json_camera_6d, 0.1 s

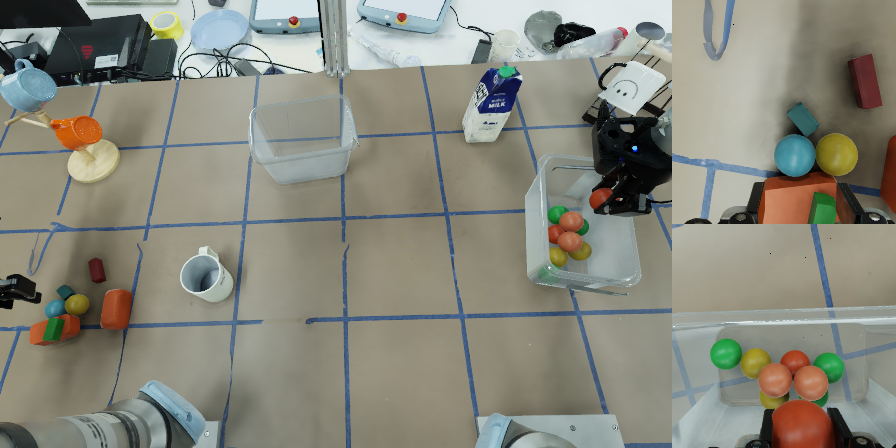R 474 -44 652, 5 41 91, 19 -90 39, 39. L -617 151 718, 6 41 91, 98 -20 3, 52. Camera 795, -5 -41 -91
{"right": {"position": [0.474, -0.044, 0.652], "rotation": [-0.980, -0.155, 0.126, 0.193, -0.899, 0.393], "gripper": 0.039}, "left": {"position": [-0.617, 0.151, 0.718], "rotation": [-0.193, -0.889, 0.415, 0.979, -0.200, 0.026], "gripper": 0.052}}

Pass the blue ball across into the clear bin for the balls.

{"right": {"position": [0.483, -0.046, 0.652], "rotation": [-0.979, -0.154, 0.133, 0.194, -0.900, 0.390], "gripper": 0.000}, "left": {"position": [-0.624, 0.155, 0.724], "rotation": [-0.195, -0.887, 0.418, 0.979, -0.201, 0.032], "gripper": 0.052}}
